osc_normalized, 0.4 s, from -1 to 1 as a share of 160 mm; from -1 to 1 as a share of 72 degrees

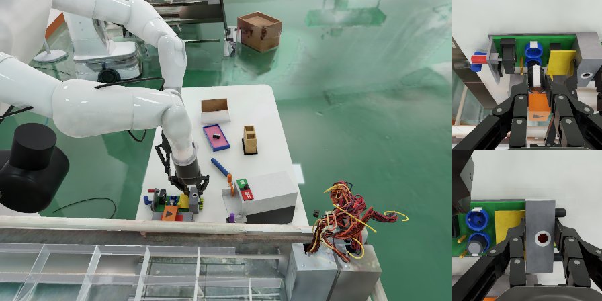R 460 -43 41, 2 26 -96, 100 4 4, 31. L 386 -11 87, 1 -53 -85, 100 4 -1, 19. Camera 623 -801 876, -5 77 -64, 100 6 -1

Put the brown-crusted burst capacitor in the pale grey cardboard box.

[0.001, -0.005, -0.001, 0.000, 0.000, 0.000, 0.09, 0.041, 0.260, 0.102, 0.013, 0.008, 0.054, 1.00]
